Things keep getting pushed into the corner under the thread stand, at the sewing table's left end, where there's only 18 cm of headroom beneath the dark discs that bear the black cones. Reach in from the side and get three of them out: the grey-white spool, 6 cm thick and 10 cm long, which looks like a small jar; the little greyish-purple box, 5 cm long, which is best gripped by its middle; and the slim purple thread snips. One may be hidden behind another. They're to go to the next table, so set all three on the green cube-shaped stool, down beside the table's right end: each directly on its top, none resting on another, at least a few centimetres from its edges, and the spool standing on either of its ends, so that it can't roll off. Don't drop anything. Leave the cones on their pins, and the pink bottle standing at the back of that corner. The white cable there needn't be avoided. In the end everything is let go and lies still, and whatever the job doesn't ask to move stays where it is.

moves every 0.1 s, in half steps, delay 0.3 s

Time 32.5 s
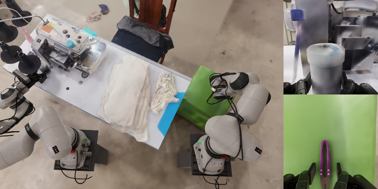C569 R674911406511597519586500449045e647751357 L344809419557517580582500442059e328730270

R501352494 L448468396
R495318495498496498540 L445462384503504494490
R489298494496494499540 L444460377503504494490
R481288493496490499540 L449456368503506494490
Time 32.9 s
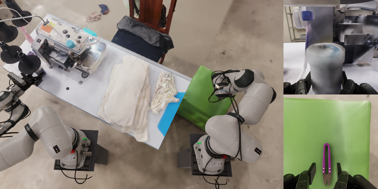C569 R674901407511597520586500449045e650742357 L336809412554520581583501444059e330725267

R473286494494486501532 L457454359503508494490
R468288496494484501523 L517444363503516494490e562460414
R468290498492484501514 L573436367501522492490e573452411
R467288502494484501505 L633430387501528492490
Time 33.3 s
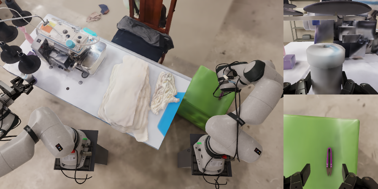C569 R674875410512597521588500452070e650717357 L325805396553520582584501445059e335718257

R467288506494488501500 L669422402499530492490
R464288509496490501500 L692422421499536494490
R464290511496490501500 L701424431497540495490e573434451
R460294511496488501500 L706430443497546495490e557442469
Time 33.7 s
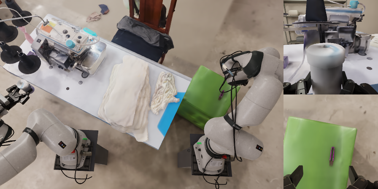C569 R672843411509598519593499463089e633687353 L334797377561518577578502438059e344709247

R456298508496486501500 L704432451496550497490
R449302505496482501500 L703436463498556498490
R439302504498480502500 L702440471496558497490
R425306500498476502500 L699444477496560497490
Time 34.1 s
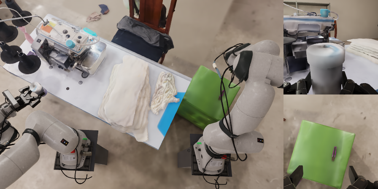C569 R668817413507598518595499469089e618668342 L358789371573518566567501425059e350701243

R414310496500472500500 L697448478496562499490e473498533
R396320490500468500500 L694452480498562500490e460510541
R385328484502464498500 L692454484498558500490
R370344476502462498500 L689458489500552500490
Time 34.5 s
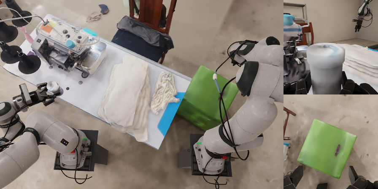C569 R660790413503599516598499482089e612655322 L387781369588517544545500411059e350696247

R361356471503458496500 L686464495500546500490
R351378466503456496500 L688470501502538500490
R346394461505454495500 L689470506502532498490e424574595
R342414458505454495500 L690470510503526496490e422590612
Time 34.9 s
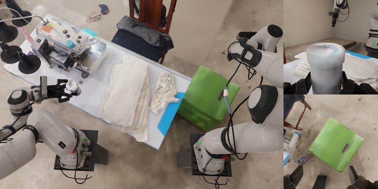C569 R641768410498599515600501504089e615649298 L416777367597518517518498402059e343694258

R341428454505452495500 L692468512503524492490
R339442452505450495500 L694468514503522490490
R339452452507448495500 L696468517503520490490
R339458454507448495500 L697466519502520488490
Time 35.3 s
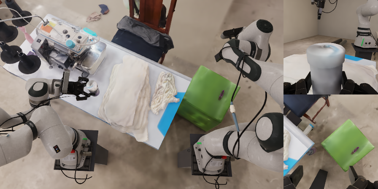C569 R612753401492599513595503532089e618649279 L447777366598521499499498400059e333699280

R335462455507448495500 L699464519500518486490
R330462457506448497500 L699462523498518486490
R324462456504448501500 L698462529496518485490
R322462458504448501500 L643462530496510485490
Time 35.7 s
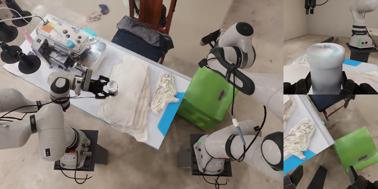C569 R590749393491599512584501554089e620651272 L471778365597524489489499401059e329708306

R320462457504448503500 L587460530494504485490
R318460461502448500500 L536458531494498485490
R315456465502448500500 L504456531494494485490
R310456470502448500500 L496456526494492485490
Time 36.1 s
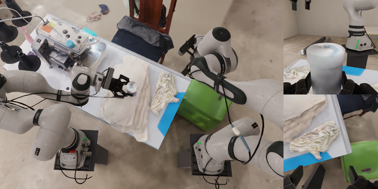C569 R564747383489599510566500575089e622652271 L497779365595524479478501402059e336717337

R306460473500450500500 L498456518494494485490
R309474482500454500500 L503458510494496485490
R312486488498460500500 L506464503496500487490
R326508502498470500500 L506474499499502492490
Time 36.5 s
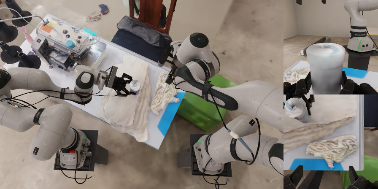C569 R539744372485599508543499590089e621651275 L499779368595523480479500402059e338720341

R336524516500480500500 L506486497
R347540530500490500500 L505498497
R352550536 L500506498
R384536537 L498508498
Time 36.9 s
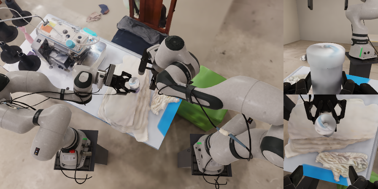C569 R517744365485599504523500597089e613649284 L499774369597516481481499402059e336724338

R413518534 L498510500
R437498532503506505500 L498510500
R450484527503508506500 L498510500
R456480524505508507500 L498510500
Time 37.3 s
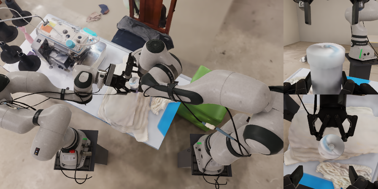C569 R503752365487599502517501598089e602648292 L500773369597515480480499402059e336725338

R463484519503506505500 L498510500
R474492515 L500508498
R485500510 L500508498
R495504507 L502504498
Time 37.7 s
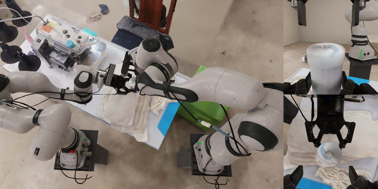C569 R499751368485599503519500598089e599648295 L500773369597516480480500402059e336725338

R501504504
R506502503
R508498501
R506498499
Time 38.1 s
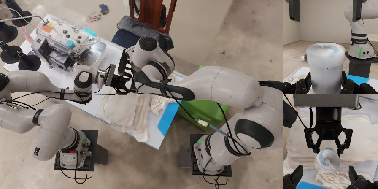C569 R496751369484599503520500598089e597649297 L500774369596517480479500402059e336724339

R506498499
R506498499
R506498499
R506498499
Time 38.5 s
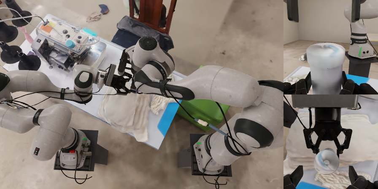C569 R496751369484599503521500598089e596649297 L500774369596517479479500402059e337724339

R506498499
R506498499
R506498499
R505500497
R505500497
R505502497
R505502497
R505502497
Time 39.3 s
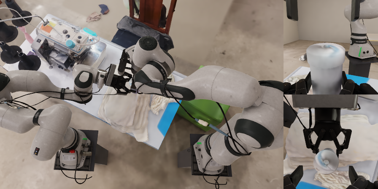C569 R496750370484599504520499598089e597649297 L500774369596517479479500402059e337724339

hold
hold
hold
hold
hold
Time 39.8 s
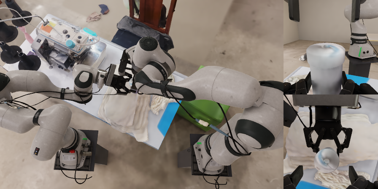C569 R496751369485599504520499598089e597649296 L500774369596517479479500402059e337724339

R496514501
R494526501
R492540501
R487550504
R483550506
R481546507
R481540507
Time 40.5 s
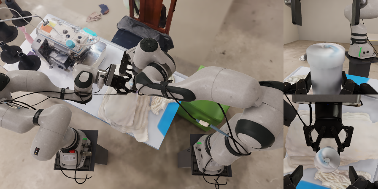C569 R497753368485599504520500598089e597649297 L500774369596517479479500402059e337724339

R481534505
R483530506
R483528506
R483526506
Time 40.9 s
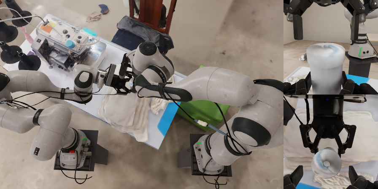C569 R497758369485599504520499598089e595649298 L500774369596517479479500402059e337724339

R483524506
R483522504
R483516504500500502460
R485514504500500502460
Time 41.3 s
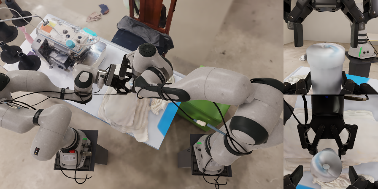C569 R496761369485599504520499598089e593649299 L500774369596517480479500402059e337724339

R485510504500500502460
R485510504500500502460
R485510504500500502460
R486510502500500502460
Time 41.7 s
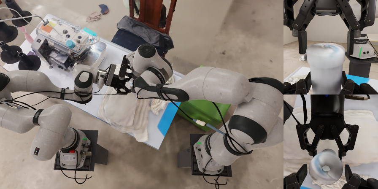C569 R496762369485599504520499598071e593649300 L500774369596517480479500402059e337724339

R486510502500500502460
R488510502500500502460
R488508502
R488508502
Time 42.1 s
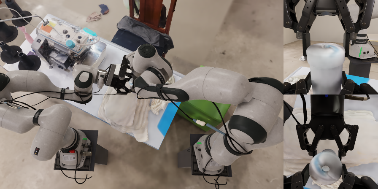C569 R496763369485599504520499598063e593649300 L500774369596517480480500402059e337724339

R488508502
R488508502
R488508502
R488508502
R488508502
R488508502
R488508502
R488508502
R488508502
R488508502
R488508502 L500500498500500500528
R488508502 L500500498500500500528
R488508502 L500500498500500500528
R492506501 L498504500500500500520
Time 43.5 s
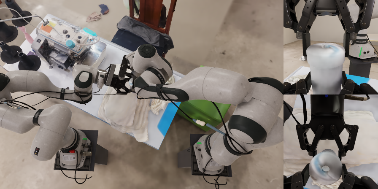C569 R496763369485599504520499598063e592650300 L500774369596517480480500402059e337724339

R495498503 L495508503500498502511
R497492504 L495510505
R499488504 L495508505
R498490502 L495508503
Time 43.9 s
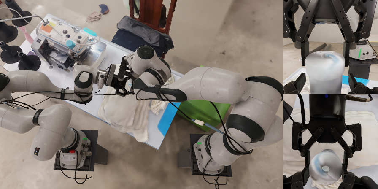C569 R494765369485599504519499598063e591650301 L500773368596516479479500402086e337724339

R500494498 L496508501
R501496494 L496508501
R503498494 L498506500
R505498495 L498504500
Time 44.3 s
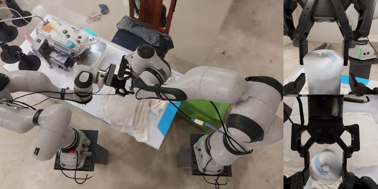C569 R494764370484599505520499598063e591650301 L500773369597516480480499402087e337724339

R505498497
R516498502498502500490 L471502504
R525498507500504500490 L444502511
R537496513500508500490 L389502511502498502478
R544496514500508500490 L345502509502498502478
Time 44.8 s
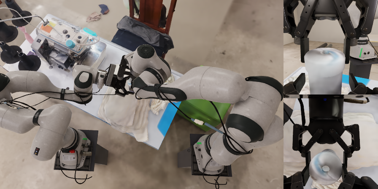C569 R494764370484599504521499598063e591650301 L500773369597517481481499402087e336724337

R583496529500518500490 L313502495503492505481
R617496544500526500490 L299502479505486507492
R655496560500536500490 L299502464505482509500
R677494567500542500490 L306502455505482509500
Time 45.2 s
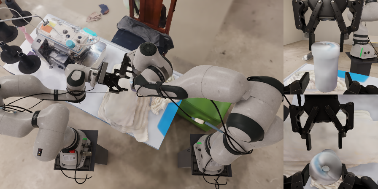C569 R498763373484599504525500597063e593650301 L482773374598516484485497401065e330719320

R685492568502546500490 L310502454505482511500
R683492565502546500490 L314506456507482511500
R681494563502546498490 L316510461504480513500e583436318
R681496565503544496490 L317516465505476511500e590448343
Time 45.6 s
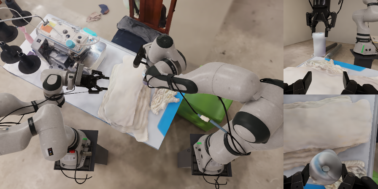C569 R517763384485599506540500592063e598649299 L455772373599516496496497400066e328710288

R681496565503544496490 L316520473503472510500
R679498567503544496490 L313522479503466508500
R676498568503544496490 L312530484503462510500
R676498568503544494490 L312536484503458510500
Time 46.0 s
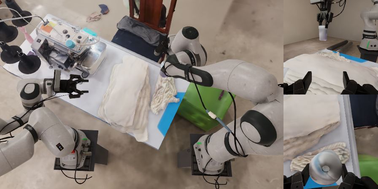C569 R543762396486599509560501580063e605648295 L427773369597520512512497401066e339702259

R674498570501544494490 L314542487503454508500e566500432
R673494576501544494490 L314544487501452508500e556512441
R672494584501544494490 L317544493503450506500
R673498590499544492490 L316542501503450506500
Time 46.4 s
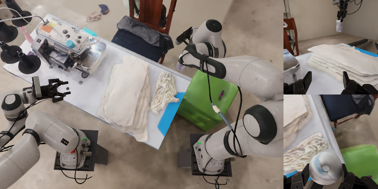C569 R569761407488598512577502564063e609648295 L398777369591524535537497407066e352699244

R673508592499544492490 L322542518505452507500
R673516594497544492490 L324540532507456505500
R671532592497546494490 L331536552510460501500
R669544592497548495490 L338534565510464499500
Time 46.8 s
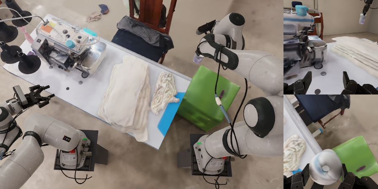C569 R595759418490598516589502545063e610648298 L370785367576528558561496421066e359700236

R663566589497548495490 L346536580510472497500
R662582587497548495490 L352540591511476495500e418608539
R650610581497546494490 L357542600511480495500e414614551
R645630576499544494490 L359542604511482493500
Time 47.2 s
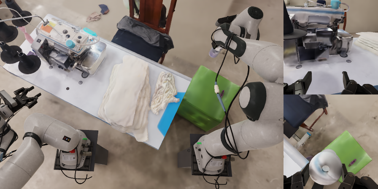C569 R620761429494598517597501524063e609650309 L346791371560530574578498437066e357706235

R629654564499540492490 L361544604511482493500
R616670552501536492490 L361544602511482493500
R594682539501530492490 L373544606509482491500
R577690529501526492490 L384544609509484491500
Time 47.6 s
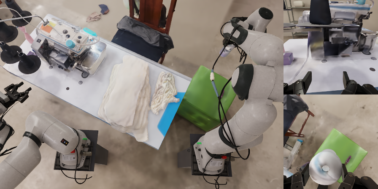C569 R642775437497599516600503500063e608657326 L325797382552528581584500446066e347718241

R560694516501520492490 L412544615507488493500
R551694511503516492490 L435542618507490495500e442556603
R544694504503514494490 L464538616505494495500e450540602
R542694502503512494490 L483534611505496497500
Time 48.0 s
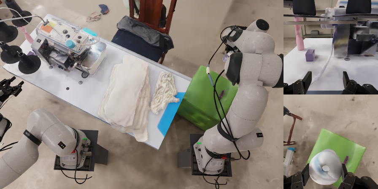C569 R655804440501599514598502481063e610670346 L306803397544524586589500455066e337730252

R540694499503512494490 L498530601
R540696499503512492490 L505526596
R540696499505512493490 L510524592e473512581
R541698497505512493490 L510524592e474510585
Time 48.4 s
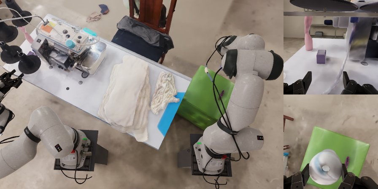C569 R658828438502599513596502472063e614684357 L303807411542522588590497457066e332735263

R538686501505510493490 L505518567
R536674505505508493490 L500514544501502506500
R529646510505504493490 L495510522501502506500
R522624515505502493490 L491506509
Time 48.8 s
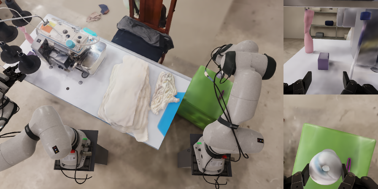C569 R661856435503599513593502464063e621703365 L306810423542521588591497458066e328738272

R518604519505500493490 L493506505e493474525
R516594518505498493490 L497504506e492470527
R514566516505500493490 L501504506
R514542514505500493490 L503502505499504504500
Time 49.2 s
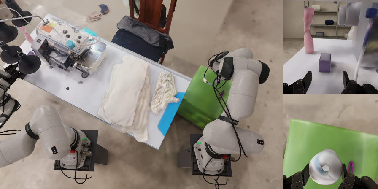C569 R664877433503599512592502462063e625721369 L305811426541521589591497458066e327737277

R515522510505500493490 L504496503
R513510510503500492490 L503498496
R511506506503498492490 L503500494
R510506501503498492490 L503502494
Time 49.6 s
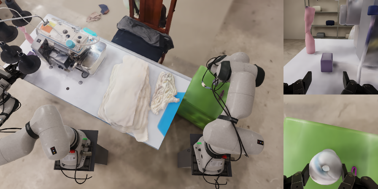C569 R664886434503599513592502462063e626730369 L305812427541521589591500458066e326735279

R508508499501498492490
R505508497
R502504498
hold
